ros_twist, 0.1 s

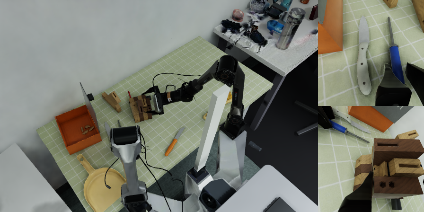R 350 -31 104, 66 58 -48, 73 -33 60, 86. L 286 160 20, 68 -25 -69, -35 -94 -1, 31. Camera -321 443 1147, 47 -39 -79, -64 -77 0

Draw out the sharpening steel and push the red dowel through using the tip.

right_twist: {linear: {x: 0.005, y: 0.005, z: 0.003}, angular: {x: 0.01, y: -0.04, z: -0.01}}
right_gripper: {position: 0.087}
left_twist: {linear: {x: 0.000, y: 0.000, z: 0.000}, angular: {x: 0.00, y: 0.00, z: 0.00}}
left_gripper: {position: 0.032}
